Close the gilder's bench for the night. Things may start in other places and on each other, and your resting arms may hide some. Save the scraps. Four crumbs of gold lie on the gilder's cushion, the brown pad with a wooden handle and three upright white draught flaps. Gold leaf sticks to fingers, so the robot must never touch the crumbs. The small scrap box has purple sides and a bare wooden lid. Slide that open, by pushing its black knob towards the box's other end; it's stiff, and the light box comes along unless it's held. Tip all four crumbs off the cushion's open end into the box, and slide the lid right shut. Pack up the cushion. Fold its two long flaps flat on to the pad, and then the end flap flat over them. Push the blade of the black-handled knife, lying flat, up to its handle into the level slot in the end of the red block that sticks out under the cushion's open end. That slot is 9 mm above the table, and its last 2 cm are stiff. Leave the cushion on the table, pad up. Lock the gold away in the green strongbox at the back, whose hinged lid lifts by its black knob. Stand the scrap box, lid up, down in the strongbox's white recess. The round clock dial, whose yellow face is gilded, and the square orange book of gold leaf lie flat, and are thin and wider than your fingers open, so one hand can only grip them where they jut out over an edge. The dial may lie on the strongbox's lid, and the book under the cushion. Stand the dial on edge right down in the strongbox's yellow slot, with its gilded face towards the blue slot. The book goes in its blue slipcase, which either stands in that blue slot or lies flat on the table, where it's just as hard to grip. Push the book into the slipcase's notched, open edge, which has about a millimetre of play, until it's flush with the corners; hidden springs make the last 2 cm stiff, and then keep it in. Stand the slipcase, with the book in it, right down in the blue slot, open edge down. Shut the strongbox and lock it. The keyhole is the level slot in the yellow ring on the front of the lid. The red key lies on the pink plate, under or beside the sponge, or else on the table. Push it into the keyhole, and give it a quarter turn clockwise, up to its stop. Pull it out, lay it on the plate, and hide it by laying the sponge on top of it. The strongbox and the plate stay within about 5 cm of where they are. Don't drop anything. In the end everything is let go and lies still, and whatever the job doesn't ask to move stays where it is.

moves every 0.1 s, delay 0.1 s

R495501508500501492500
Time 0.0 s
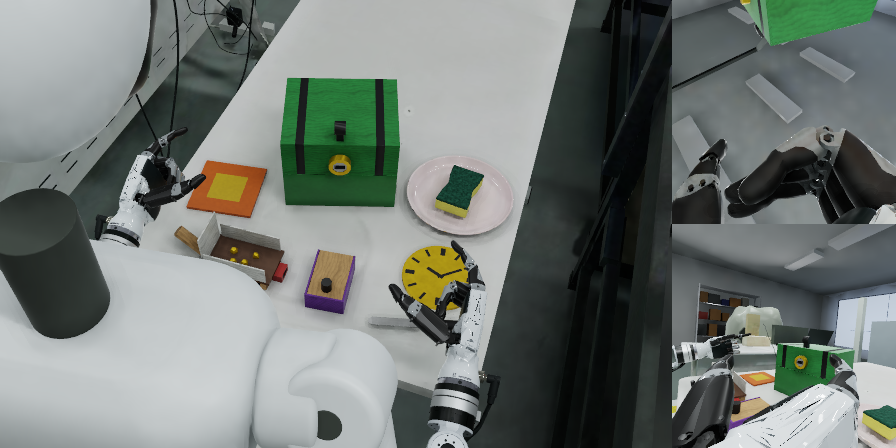C551 R530695388440471575579491560095e513697271 L442696442577443529463497593096e389711330

R490502517500502484500
R490500521502503483500
R490499521502503483500
R490499521502503482500
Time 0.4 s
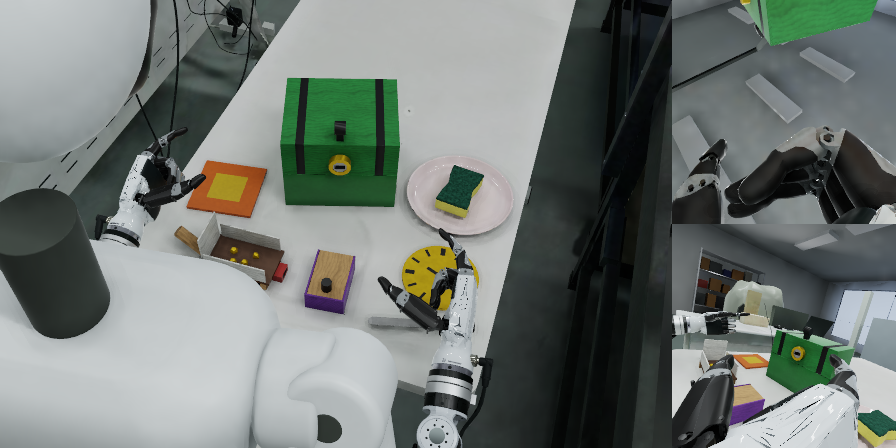C551 R526697394437485576577473558095e512700276 L442696442577443529463497593096e389711330

R490500521501503482500
R490499521501503483500
R490499521502503483500
R490500521502502483500
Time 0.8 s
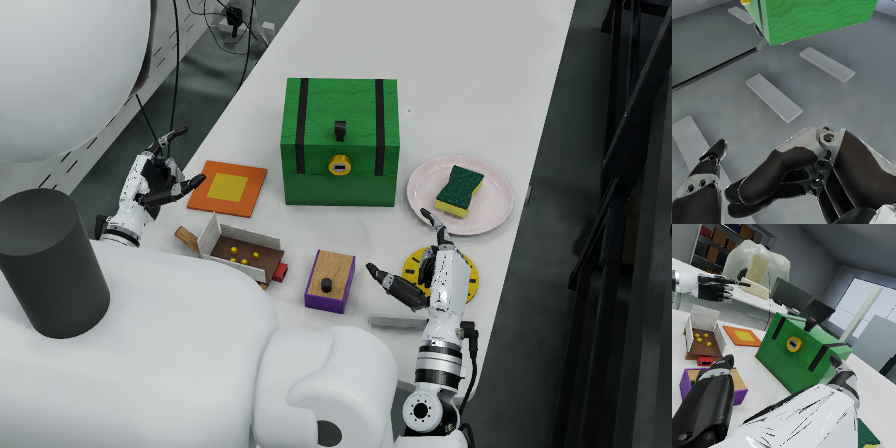C551 R521697402438502579569452555095e511703283 L442696442577443529463497593096e389711330

R489499521501502483500e506505516
R489499521501503482500e508504515
R490499520502503481500
R490499521502502482500
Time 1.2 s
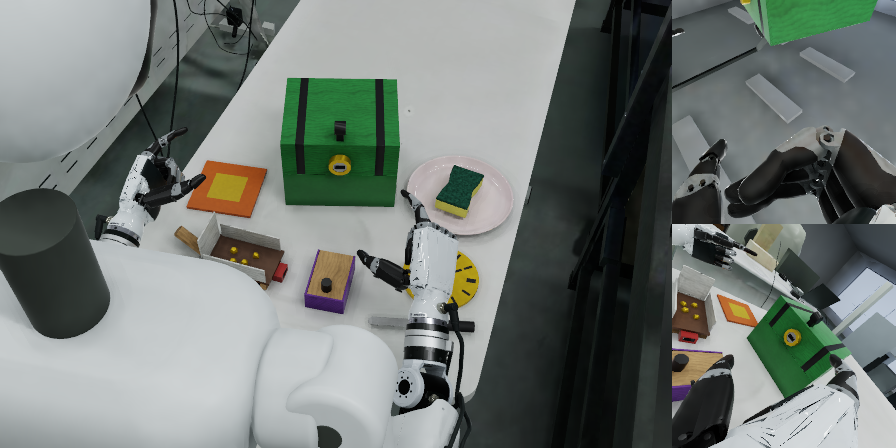C551 R516698410444517581555434552095e511705289 L442696442577443529463497593096e389711330

R489499522501502483500
R489498521501503482500
R489499521501503482500
R489498521502502483500e507502517
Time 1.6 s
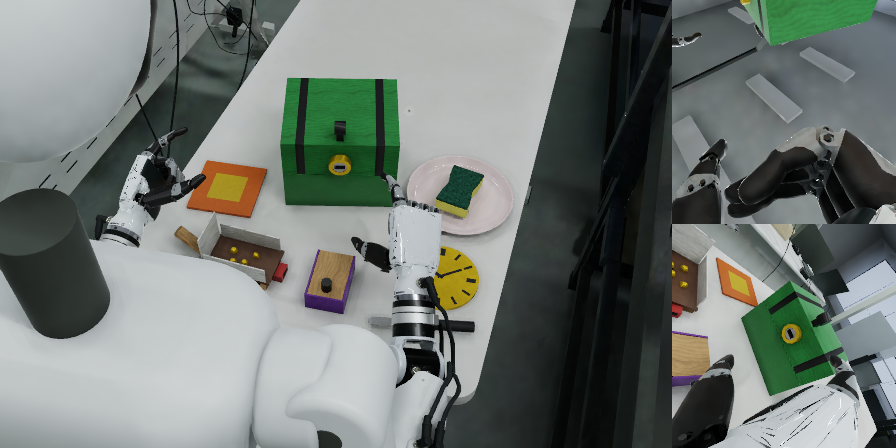C551 R511699419454531583537421550095e512707296 L442696442577443529463497593096e389711330

R489498521502502483500e509501517
R491499521501503481500
R490499521501503481500
R490499521501502482500
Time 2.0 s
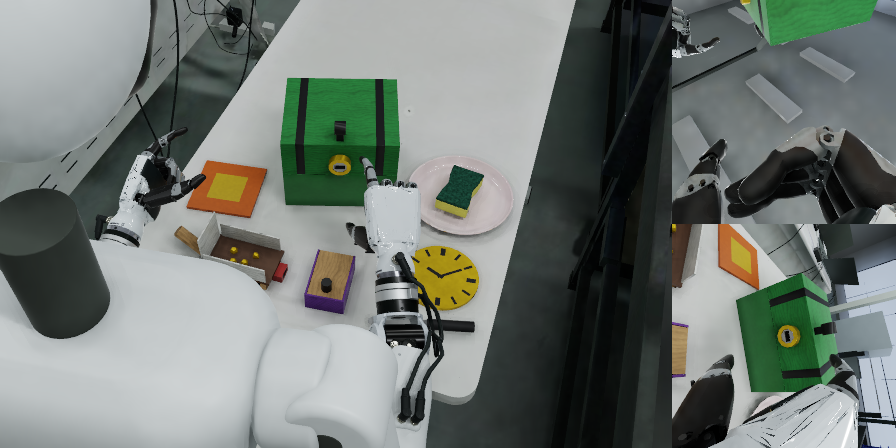C551 R506699427467541585516413547095e514708302 L442696442577443529463497593096e389711330

R489499521501502483500
R489499521501503482500
R489499521501503482500
R490498520501502484500
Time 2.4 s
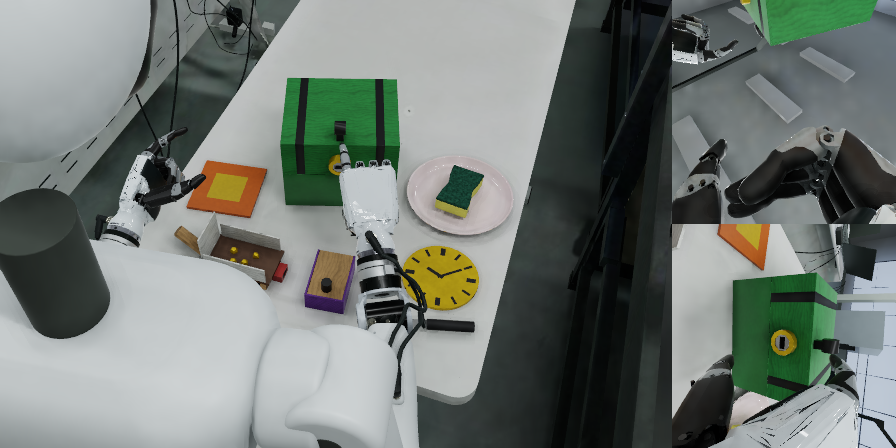C551 R501700435482547586493412547095e514708310 L442696442577443529463497593096e389711330

R492498517501502487500e507498517
R494499514501501489500e507498514
R499499508501501493500
R498499507500501495500
